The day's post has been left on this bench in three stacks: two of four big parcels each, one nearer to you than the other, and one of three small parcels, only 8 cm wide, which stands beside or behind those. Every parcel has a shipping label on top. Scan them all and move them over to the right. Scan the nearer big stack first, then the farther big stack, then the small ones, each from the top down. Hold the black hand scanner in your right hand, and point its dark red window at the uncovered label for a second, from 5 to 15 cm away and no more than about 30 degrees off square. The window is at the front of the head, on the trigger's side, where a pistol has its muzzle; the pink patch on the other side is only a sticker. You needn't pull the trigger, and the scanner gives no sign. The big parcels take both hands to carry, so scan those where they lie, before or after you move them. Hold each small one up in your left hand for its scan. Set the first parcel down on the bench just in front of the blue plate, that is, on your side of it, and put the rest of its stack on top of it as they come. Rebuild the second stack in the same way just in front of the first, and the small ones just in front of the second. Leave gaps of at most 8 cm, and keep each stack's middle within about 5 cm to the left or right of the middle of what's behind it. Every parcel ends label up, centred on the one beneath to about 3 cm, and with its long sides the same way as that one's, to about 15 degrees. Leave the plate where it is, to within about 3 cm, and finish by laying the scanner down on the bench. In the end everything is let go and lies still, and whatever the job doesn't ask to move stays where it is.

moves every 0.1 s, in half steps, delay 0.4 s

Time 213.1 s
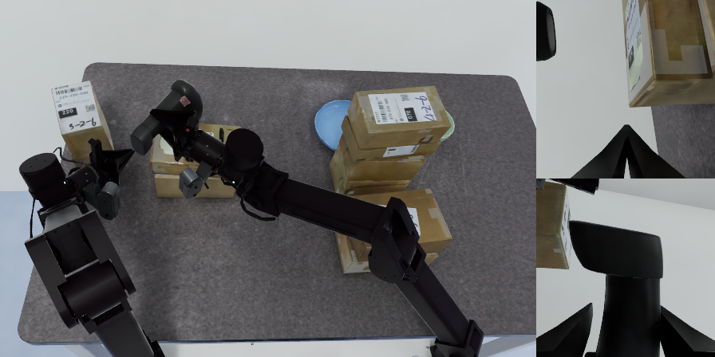C556 R461652379412482543510403480047 L446686384556519580490598484000

R496512504
R498510502
R498506500
hold
hold
hold
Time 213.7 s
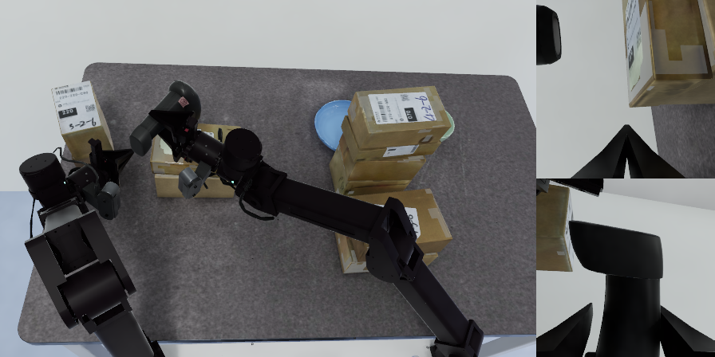C556 R461653380411483542510402481047 L446686384556519580490598484000

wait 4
R512498495498502496490
R523494490497502494490
R546482482495502491490
R562466477493504491490
R572462476491506489490
R574470479491506487490
R564482482491506487490
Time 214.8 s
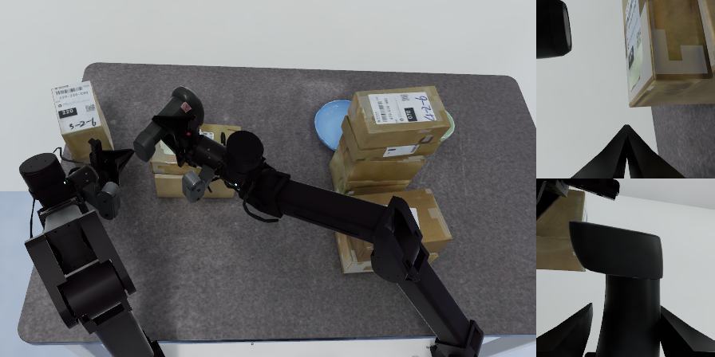C556 R463656378410489543505401484047 L446686384556519580490598484000

R564486484489506485490
R570486480489506485490
R576482479489506485490
R549486488493506491490
R549490488493506489490
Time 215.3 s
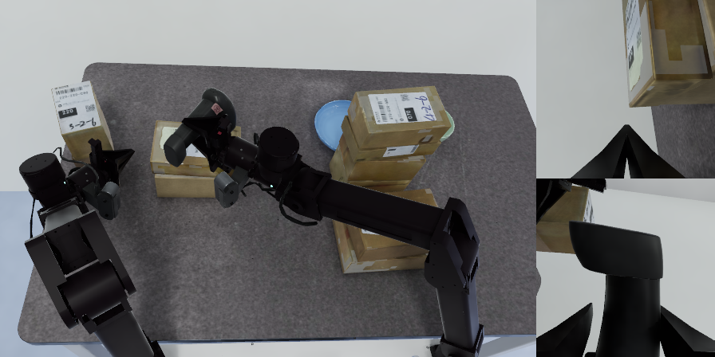C556 R478650372411501546494401492047 L446686384556519580490598484000

R564496484489506485490
R578486481489508483490
R553482491495506491490
R551492489493506489490
R564500486489506485490
